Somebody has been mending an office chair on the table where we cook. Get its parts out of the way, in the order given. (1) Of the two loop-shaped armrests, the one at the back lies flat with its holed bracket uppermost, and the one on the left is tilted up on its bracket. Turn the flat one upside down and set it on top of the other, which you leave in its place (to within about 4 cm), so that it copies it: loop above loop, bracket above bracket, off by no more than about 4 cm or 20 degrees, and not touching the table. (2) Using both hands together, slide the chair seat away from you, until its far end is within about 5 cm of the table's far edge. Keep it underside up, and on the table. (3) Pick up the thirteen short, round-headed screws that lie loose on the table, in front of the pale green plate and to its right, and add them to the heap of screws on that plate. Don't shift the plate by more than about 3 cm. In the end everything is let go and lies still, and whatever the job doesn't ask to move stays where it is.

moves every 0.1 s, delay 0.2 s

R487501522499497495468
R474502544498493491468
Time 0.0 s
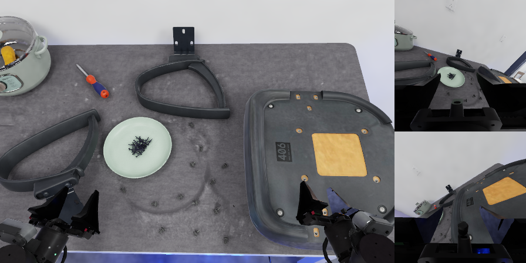C560 R564668310480522596580559504088 L438666308530511595589461476088

R466497561500491487482
R463490569503490485500
R460492572503489484500
R460495571502489484500
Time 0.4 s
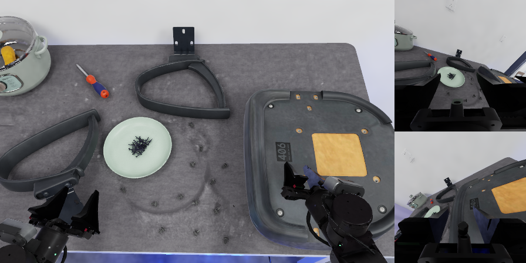C560 R552672331473533590588548509057 L438666308530511595589461476088

R460497569500488484500
R459499568499488484500
R459504567498488483500
R459508566496488483500
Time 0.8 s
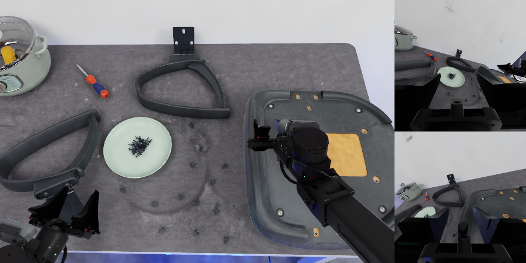C560 R536670363467540586593527523057 L438666308530511595589461476088

R462515562496489484500
R465521558496489485500
R470534552495490486500
R475542547495492488500
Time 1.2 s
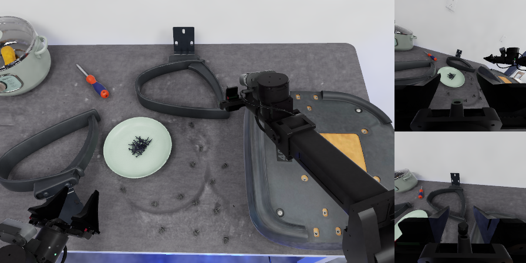C560 R523672386465548580593513533057 L438666308530511595589461476088

R479551542496493490500
R480555540497493491500
R485544528497495494500
R490532517497497496500
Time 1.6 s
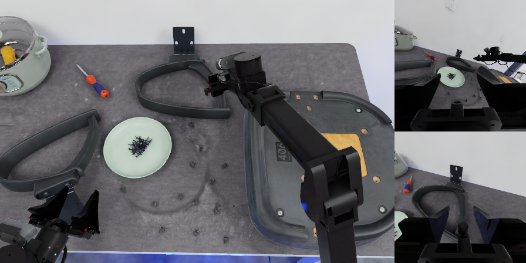C560 R515688405465555575591502541057 L438666308530511595589461476088

R494515507499498498500
R496509502
R497507499
R497507499
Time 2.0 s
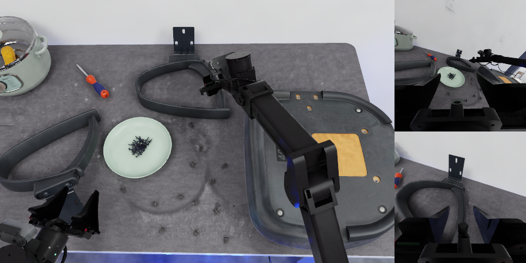C560 R514694409465558574590500543057 L438666308530511595589461476088

R497508499
R497508499
R498507500
R499504500
hold
